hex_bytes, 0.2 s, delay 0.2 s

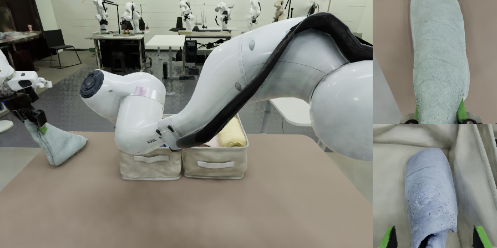R -114 407 657, 26 74 63, 96 -26 -9, 78. L -520 405 682, 14 96 23, 93 -5 -36, 30. Camera 556, 0 49 87, 100 -1 0

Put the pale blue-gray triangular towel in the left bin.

85989456381D7F57ED00885E82D6B180383D7EBFFF
